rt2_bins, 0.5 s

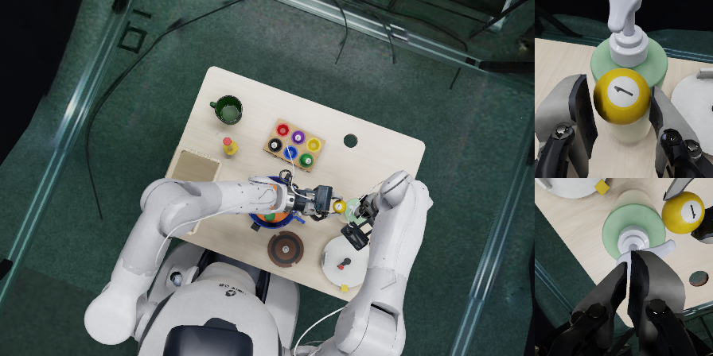R 427 -263 284, -22 12 -97, 50 87 0, 0. L 427 -202 209, 21 -94 -26, -98 -22 0, 40. Camera 334 -13 1535, 8 3 -100, 34 -94 0

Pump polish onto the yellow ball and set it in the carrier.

0 128 129 112 128 128 128 255 130 119 129 128 128 128 254
